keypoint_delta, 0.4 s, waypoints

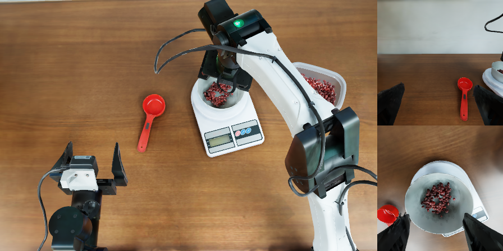R 67 777 395, -5 99 13, 95 9 -28, 63. L -211 724 210, 0 11 99, 100 -1 1, 95. Camera 904, -2 94 34, 100 2 0

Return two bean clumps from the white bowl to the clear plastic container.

R502518496509492541472507467 L500500500500500500500500500
